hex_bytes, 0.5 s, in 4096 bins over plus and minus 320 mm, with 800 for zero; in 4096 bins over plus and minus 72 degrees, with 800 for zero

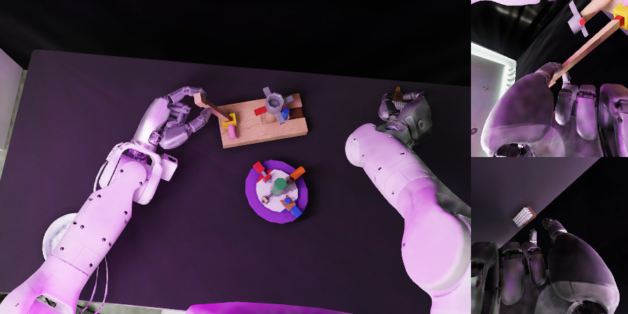R 387 901 386, 4 75 67, -100 4 2, 24, tips -46 -78 198, -42 -110 198, -24 -78 97, -4 -79 90, 16 -86 80. L -57 780 317, 96 9 26, -26 5 96, 9, tips -39 91 190, -40 109 191, -24 82 99, -5 83 92, 16 87 82. Camera 953, 0 97 26, 100 0 0

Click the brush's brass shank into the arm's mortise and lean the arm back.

8657BF80082982588BB6E8008008007FE7FA802800800800800800800800800800800800800800800800FFF800800800800800800800800800800800800800800800
